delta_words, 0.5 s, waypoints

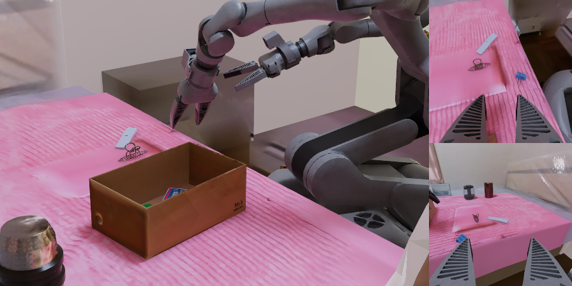R 58 671 2144, -90 37 -24, -27 -3 96, 119. L -81 676 1784, -25 85 46, 90 4 43, 65. Camera 833, 0 38 92, 100 0 0

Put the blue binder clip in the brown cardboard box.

L right 19 down 86 away 111 tipaway 3 cw 23 tipright 1 open 1
